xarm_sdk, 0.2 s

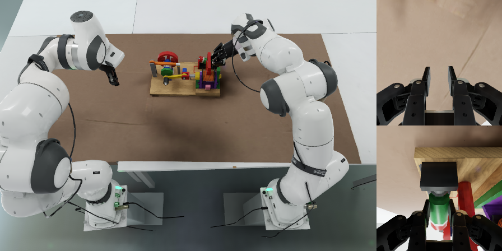R 656 -95 62, 2 73 -68, -100 3 0, 30. L 430 341 204, 1 0 -100, -95 -32 -1, 28. Camera -179 1 1049, 42 2 -91, 0 -100 -2
right.set_servo_cartesian([656.5, -94.9, 62.0, 179.7, 46.8, -92.1])
right.set_gripper_position(288)
left.set_servo_cartesian([430.3, 341.2, 203.7, -179.5, 0.0, -71.4])
left.set_gripper_position(270)

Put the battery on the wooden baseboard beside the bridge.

right.set_servo_cartesian([654.4, -102.8, 51.5, 179.7, 46.7, -92.1])
right.set_gripper_position(1)
left.set_servo_cartesian([430.1, 341.1, 203.6, -179.5, 0.0, -71.4])
left.set_gripper_position(267)
